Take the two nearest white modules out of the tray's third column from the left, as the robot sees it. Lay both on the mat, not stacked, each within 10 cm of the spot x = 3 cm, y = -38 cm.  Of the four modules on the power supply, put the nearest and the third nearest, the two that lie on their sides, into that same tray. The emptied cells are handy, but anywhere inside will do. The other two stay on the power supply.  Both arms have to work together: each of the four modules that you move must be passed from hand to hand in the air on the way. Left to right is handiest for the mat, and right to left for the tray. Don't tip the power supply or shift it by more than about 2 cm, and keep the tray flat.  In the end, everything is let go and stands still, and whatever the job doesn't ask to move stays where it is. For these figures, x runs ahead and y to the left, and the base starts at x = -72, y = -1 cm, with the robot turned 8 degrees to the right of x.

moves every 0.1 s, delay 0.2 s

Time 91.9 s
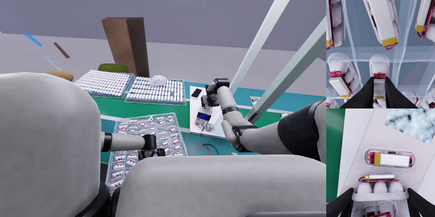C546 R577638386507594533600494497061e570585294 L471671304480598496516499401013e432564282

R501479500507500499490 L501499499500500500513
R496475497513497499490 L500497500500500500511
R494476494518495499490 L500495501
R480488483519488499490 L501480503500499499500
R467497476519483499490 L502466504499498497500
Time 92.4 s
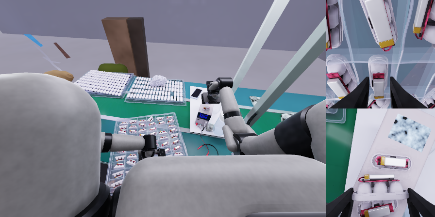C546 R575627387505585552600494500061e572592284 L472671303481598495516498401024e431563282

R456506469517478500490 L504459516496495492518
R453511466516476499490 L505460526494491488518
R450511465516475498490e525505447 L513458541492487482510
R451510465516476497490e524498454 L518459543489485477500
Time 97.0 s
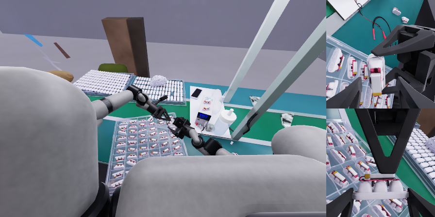C546 R511633347431530565553460575061e593598244 L509629348579555473529427439041e437560293

L502503497
L500502498
L500502499
L500502499500501500465
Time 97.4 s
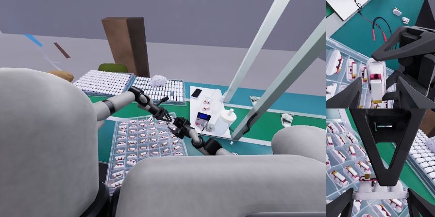C546 R511633347431530565553460575061e593598244 L511630347579555473529427439041e438561293

L500502498500501500465
L500499499500500499479
L501498499500500499494
L500500499500500500494
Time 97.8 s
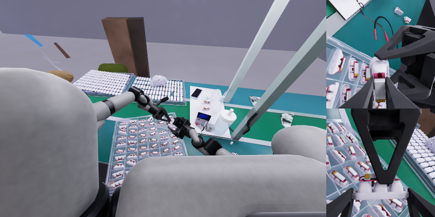C546 R511633347431530565553460575061e593598244 L511631348579555473530427438014e438562293

L500499499500500500494
hold
hold
L501498499
L501498499
L501498499
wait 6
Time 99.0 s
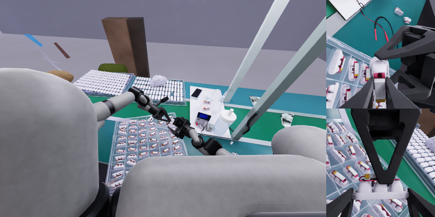C546 R511633347431530565553460575061e593598244 L511631348579555474530427438013e438562293

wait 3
R500499500500500500520
R501498500500500500520
R500498499500500500514
L498498503
R510494491 L487497498502501503490
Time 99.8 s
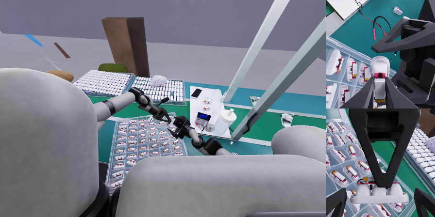C546 R511633347431530566553460575079e594597244 L511631347579555473530427438013e438562292

R520491482 L476495493504504506490
R529494479 L466505478509507512490
R535496482 L458517468512509519490
R534496481 L460523456514511521490
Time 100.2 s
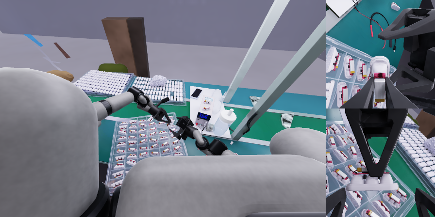C546 R519630342431529566554460574080e600593241 L506630342573562471530433432013e433559289

R533497480 L462523453516513522490
R534499481e532460501 L461522454517513523490
R534497481e533454508 L460521456518512523490
R521499488 L461521454517513522490
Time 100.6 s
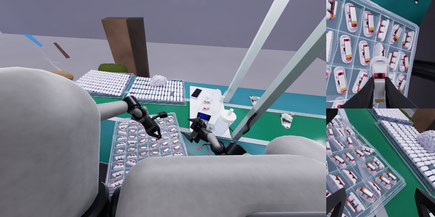C546 R531628338431529566554460574080e609584237 L494640323550583474532454417013e424552281

R505501494 L461522453516513522490
R498501496 L465522461515511520490
R498499498 L471522466514510518490
R498499498e502494505 L480524477510507512490
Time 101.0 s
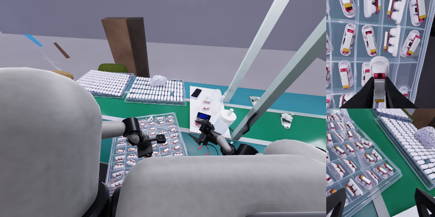C546 R539628335431530566553459574080e616574239 L481651302518598488524484404013e419548273

R499499498e503493506 L490526483505504507490
R501497501 L495515498503501504490e502514496
R503498502 L500503502
L500498504
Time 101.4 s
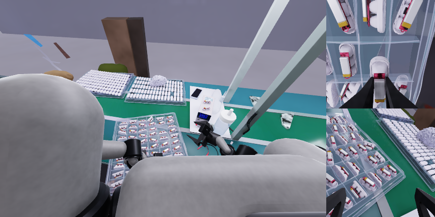C546 R538628334430530565553460575080e617574240 L473661291502600497517497401013e419553271

L498498503
L498497504
L499498502
L499498502
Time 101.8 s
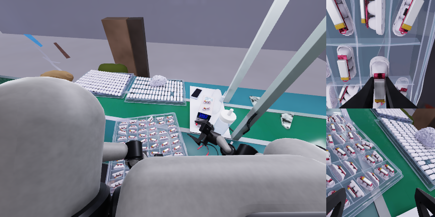C546 R538627334431530566553460574080e617573240 L474662291502600498516497401013e419555270

L499498502
L499498501
hold
hold
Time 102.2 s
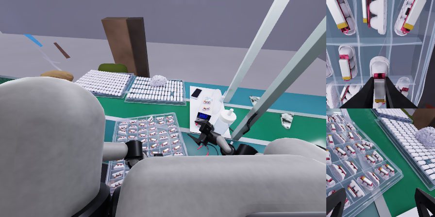C546 R538627334431530566553460574080e617573241 L474662292501600498516498401013e419555270

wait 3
L500502501
L501506503
L502509503
L504510501
L505507499
L504506500
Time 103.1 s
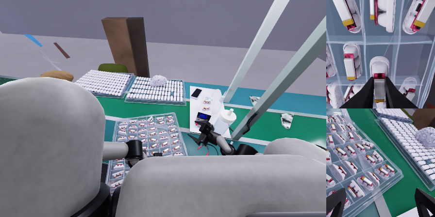C546 R538627334431530566553460574080e617573241 L472664294500600499517499401013e420556271

L504508500
L504509499
L505507499
L505507499
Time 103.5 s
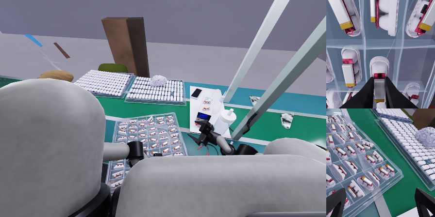C546 R538627334431530566553460574080e617573241 L472667294500600499517499401013e421559271

L504507499
L504507498
L504504498
L504501499
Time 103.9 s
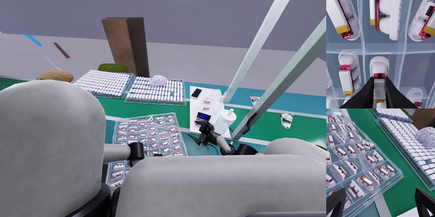C546 R538627334431530566553460574080e617573241 L473670294500600499517499401013e421560271

L503500499
L503500499
L502500500
hold
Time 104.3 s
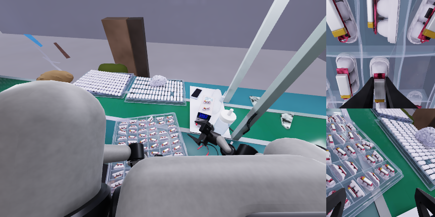C546 R538627334431530566553460574080e617573241 L473670294500600499517499401013e422561271

hold
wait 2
L500498500500500500514
L500498500500501499513
L500497500500501499511
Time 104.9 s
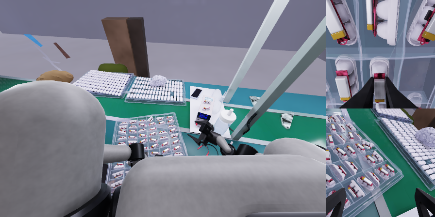C546 R538627334431530566553460574080e617573241 L474671294501600499517498401014e422561271

L498496499
L499479499
L498463500
L497448502500499501536
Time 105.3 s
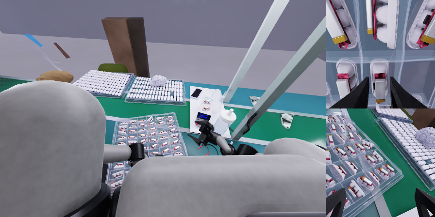C546 R538627334431530566553460574080e617573241 L475668294502600499516499401024e421558271

L494444501500499502536
L494464500500500501522
L494488500500500501505
L495499496
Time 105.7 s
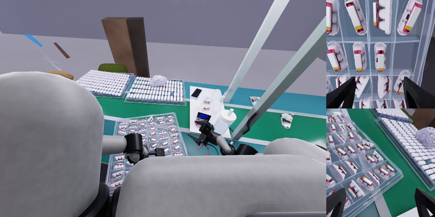C546 R538627334431530566553460574080e617573241 L475651295502600500516499401057e418549270

L497499497
L498499497
L498499497
L498499498
L498498499
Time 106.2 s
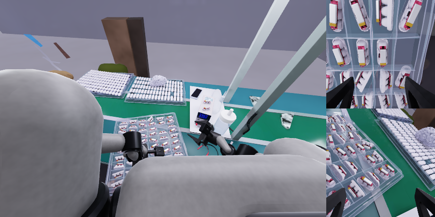C546 R538627334431530566553460574080e617573241 L475650295502600500516500401059e417547270

L499498499
hold
hold
hold
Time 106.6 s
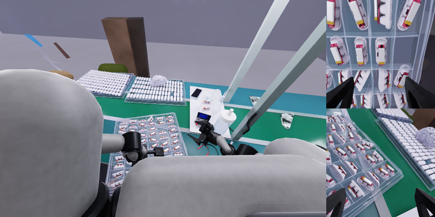C546 R538627334431530566553460574080e617573241 L474650295501600499516499401059e417547270

hold
hold
hold
hold
